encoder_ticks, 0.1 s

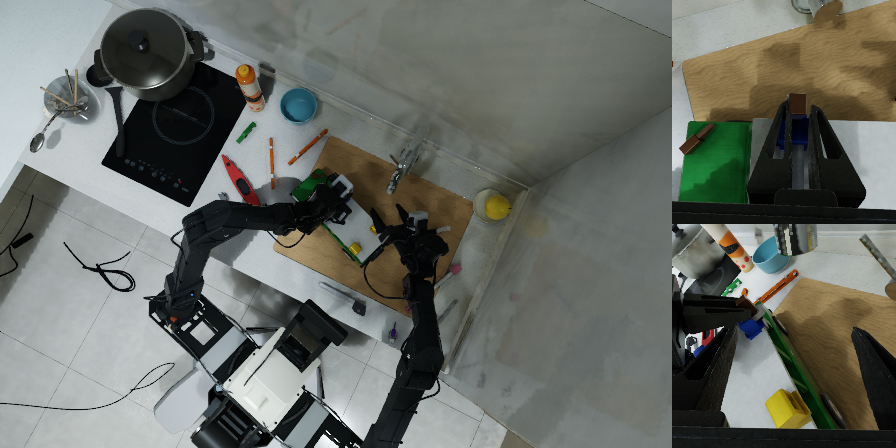R joints 35 120 -113 -6 27 3, 510 58 186, 38 88 -28, 73 -47 -50, 79. L joints -31 93 -71 -13 27 -1, 483 172 165, 77 -8 -63, -10 -100 0, 10. Camera 237 8 1458, 12 10 -99, 65 -76 1
2444,3417,764,1982,2356,2081,79,1690,3109,1245,1902,2357,2033,10

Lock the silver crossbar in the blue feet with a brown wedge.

2451,3380,736,2142,2345,1979,53,1690,3105,1249,1896,2354,2032,24
